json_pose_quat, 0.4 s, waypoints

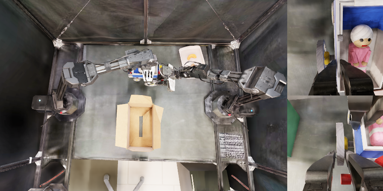R 133 -67 87, -8 77 -63, 100 4 -8, 11. L 162 -21 113, -2 1 -100, 100 -1 -2, 3. Camera -144 -1 987, 21 1 -98, 2 -100 -1
{"right": {"position": [0.133, -0.067, 0.087], "rotation": [0.333, -0.638, -0.640, -0.269], "gripper": 0.011}, "left": {"position": [0.162, -0.021, 0.113], "rotation": [0.013, -0.710, -0.704, 0.004], "gripper": 0.003}}

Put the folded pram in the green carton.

{"right": {"position": [0.122, -0.070, 0.084], "rotation": [0.359, -0.642, -0.636, -0.235], "gripper": 0.000}, "left": {"position": [0.189, -0.015, 0.119], "rotation": [0.004, -0.701, -0.713, 0.000], "gripper": 0.000}}
